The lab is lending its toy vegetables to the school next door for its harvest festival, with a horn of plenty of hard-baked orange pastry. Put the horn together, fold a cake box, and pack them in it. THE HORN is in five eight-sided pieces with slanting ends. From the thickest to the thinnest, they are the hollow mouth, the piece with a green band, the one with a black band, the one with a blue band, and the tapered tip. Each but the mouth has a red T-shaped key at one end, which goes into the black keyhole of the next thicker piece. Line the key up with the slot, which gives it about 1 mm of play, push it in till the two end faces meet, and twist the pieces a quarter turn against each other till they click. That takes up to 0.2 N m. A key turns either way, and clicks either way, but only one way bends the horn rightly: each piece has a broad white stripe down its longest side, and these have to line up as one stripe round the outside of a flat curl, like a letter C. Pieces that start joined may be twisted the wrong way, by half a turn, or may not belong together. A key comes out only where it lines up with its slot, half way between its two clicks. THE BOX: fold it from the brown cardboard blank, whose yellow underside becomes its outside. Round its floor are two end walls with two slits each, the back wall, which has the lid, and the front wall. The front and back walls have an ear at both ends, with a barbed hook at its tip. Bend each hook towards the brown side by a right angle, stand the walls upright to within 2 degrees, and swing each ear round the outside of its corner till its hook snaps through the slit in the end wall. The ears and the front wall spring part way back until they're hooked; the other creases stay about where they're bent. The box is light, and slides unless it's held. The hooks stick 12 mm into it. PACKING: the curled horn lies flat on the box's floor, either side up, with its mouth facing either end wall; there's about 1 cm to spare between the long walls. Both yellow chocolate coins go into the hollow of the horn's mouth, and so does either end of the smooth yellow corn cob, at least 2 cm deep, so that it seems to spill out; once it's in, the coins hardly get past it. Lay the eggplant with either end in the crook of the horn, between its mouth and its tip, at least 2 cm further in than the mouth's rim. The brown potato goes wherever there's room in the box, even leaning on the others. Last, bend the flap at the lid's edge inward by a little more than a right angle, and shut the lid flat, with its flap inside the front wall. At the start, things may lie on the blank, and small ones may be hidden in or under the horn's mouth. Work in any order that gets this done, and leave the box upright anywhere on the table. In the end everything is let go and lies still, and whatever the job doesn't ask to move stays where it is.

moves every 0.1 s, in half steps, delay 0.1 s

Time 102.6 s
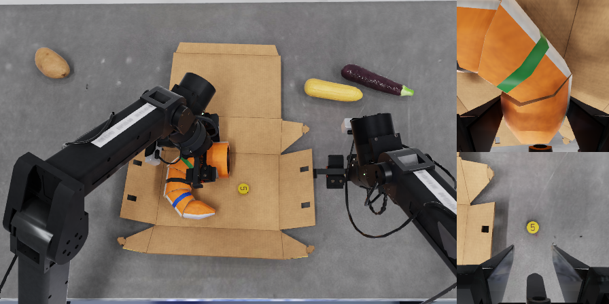C563 R559696336497591541600503501046 L494705345537593504503494600070

L500504500
L500504500
hold
hold
L500506500
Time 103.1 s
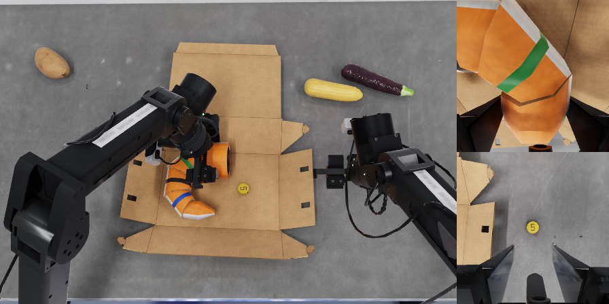C563 R559696336497591541600503501046 L494706345536593504504494600070

L500512500
L500514500
L500514500
L500514500
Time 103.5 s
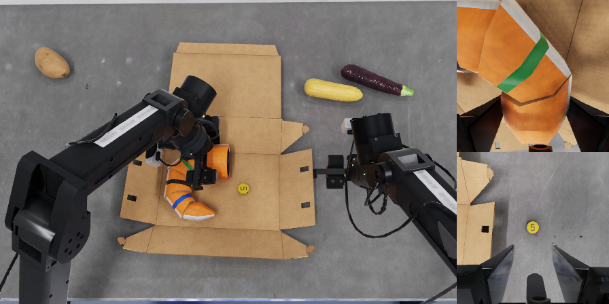C563 R559696336497591541600503501046 L494708345536593504504494600070

L500512502
L500500500
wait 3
R500522512
R500538522
